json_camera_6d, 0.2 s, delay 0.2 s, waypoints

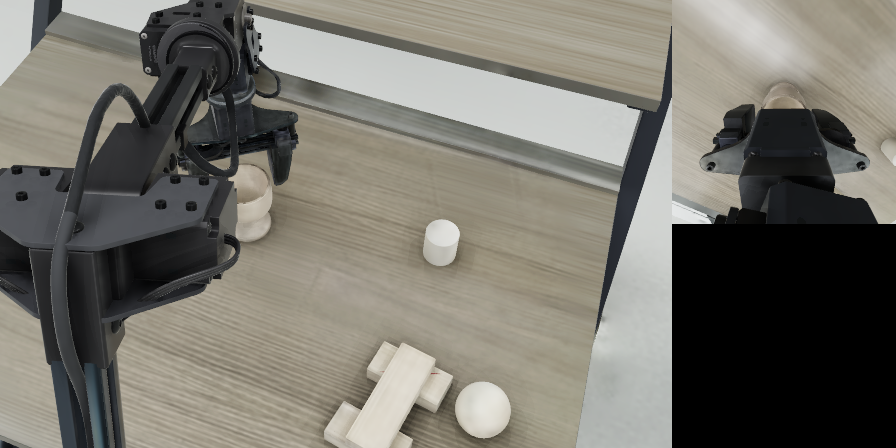R -80 -43 689, 1 61 79, 97 -21 15, 56. Camera 593, 0 -61 -80
{"arm": {"position": [-0.080, -0.043, 0.689], "rotation": [-0.257, -0.762, 0.595, 0.966, -0.207, 0.154], "gripper": 0.056}}

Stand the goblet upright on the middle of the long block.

{"arm": {"position": [-0.078, -0.039, 0.697], "rotation": [-0.247, -0.775, 0.582, 0.969, -0.201, 0.143], "gripper": 0.056}}
